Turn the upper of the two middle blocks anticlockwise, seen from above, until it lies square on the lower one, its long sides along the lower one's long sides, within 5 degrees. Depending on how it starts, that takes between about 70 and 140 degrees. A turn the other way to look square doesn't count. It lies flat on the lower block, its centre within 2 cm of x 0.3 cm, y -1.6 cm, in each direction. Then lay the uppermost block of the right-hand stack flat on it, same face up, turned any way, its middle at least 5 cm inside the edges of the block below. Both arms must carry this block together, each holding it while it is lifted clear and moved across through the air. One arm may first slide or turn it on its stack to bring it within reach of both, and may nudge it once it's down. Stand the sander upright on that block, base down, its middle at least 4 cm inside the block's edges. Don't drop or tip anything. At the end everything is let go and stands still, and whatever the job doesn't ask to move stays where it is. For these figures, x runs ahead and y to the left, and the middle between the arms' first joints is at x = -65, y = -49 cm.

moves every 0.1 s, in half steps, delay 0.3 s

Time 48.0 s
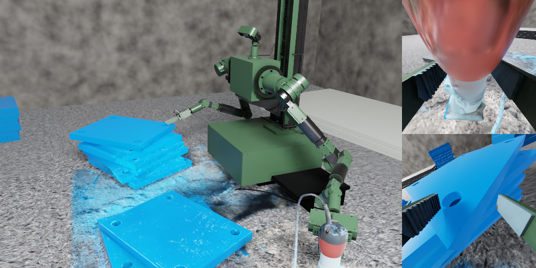C520 R442684797413537467478531593086e580683850 L602687478467524409406500534064e661669621

L501494481499494502490
L502494484497496501490
L500494489
L496498492
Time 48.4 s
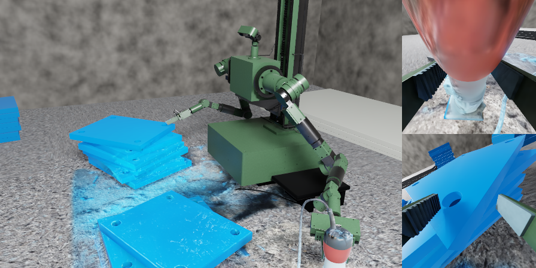C520 R442684797413537467478531593086e580683850 L604688474473524407404500528064e657672619

L494502493499500502490
L495502496
L495502496
L495502496
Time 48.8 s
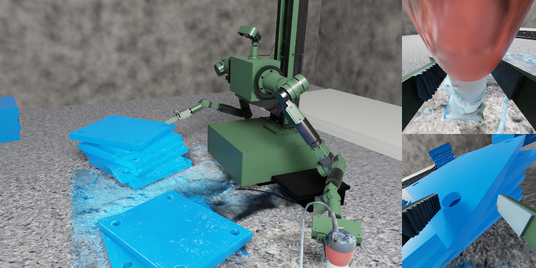C520 R442684797413537467478531593086e580683850 L605689472474524406404500527064e654673619

L493500495
L493500495e484510503
L495500496e484510503
L494500498
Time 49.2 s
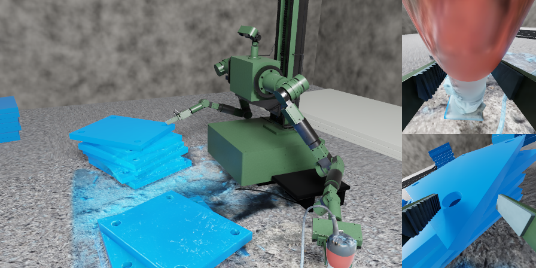C520 R442684797413537467478531593086e580683850 L605692472475524406403500526064e652674619

L495500496497500501490
L495498496
L493498495
L493500495
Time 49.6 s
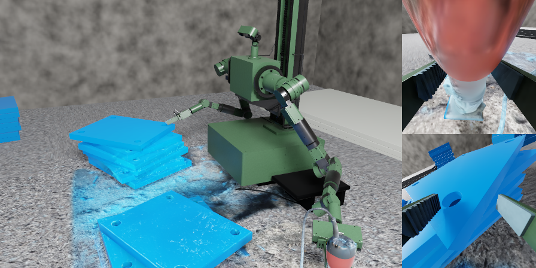C520 R442684797413537467478531593086e580683850 L605694471475524406403500526064e650676619

L495500496
L494498498
L494494498
L492492497
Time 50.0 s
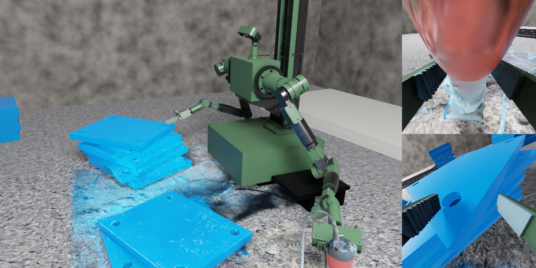C520 R442684797413537467478531593086e580683850 L606695470475524406403500525064e648677619

L492492499
L492490499
L494490500
L494492500
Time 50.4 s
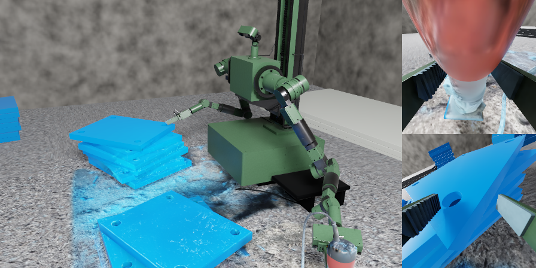C520 R442684797413537467478531593086e580683850 L606696470475524406403500525064e648677619

L496494499
L498496499
hold
hold
hold
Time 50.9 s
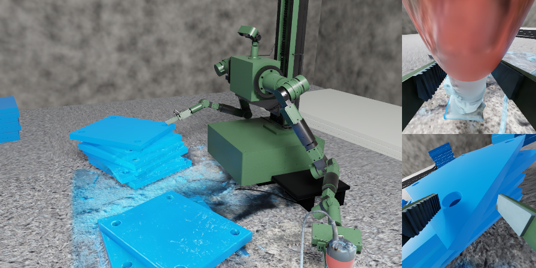C520 R442684797413537467478531593086e580683850 L605695470475523406403500526064e647677619

L500512500
L500524500
L500530500
L500528500
L498528499
L500530500
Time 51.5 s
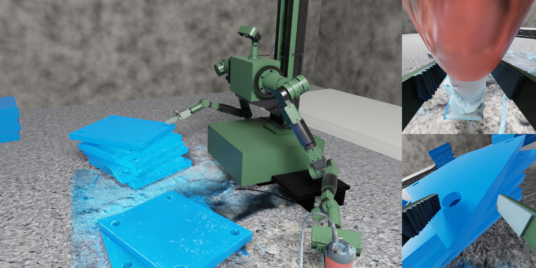C520 R442684797413537467478531593086e580683850 L605699470474523406403500526064e645679620

L500524500
L500524500
L498526499
L498526499
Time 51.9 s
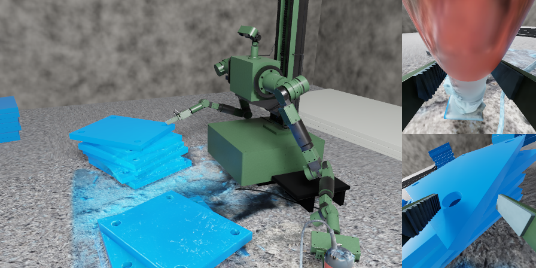C520 R442684797413537467478531593086e580683850 L605704470474523406403500526064e641681620

L498522499
L500520500
L500518500
L499516502
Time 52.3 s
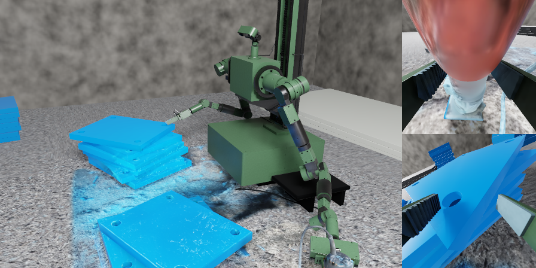C520 R442684797413537467478531593086e580683850 L605709470474523406404500526064e637683621

L497516501
L500514500
L500512500
L498506499
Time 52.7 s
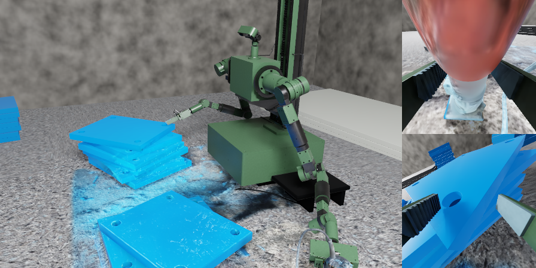C520 R442684797413537467478531593086e580683850 L605713470474523406404500526064e635684621

L498508499
L500508500
L500510500
L500510500
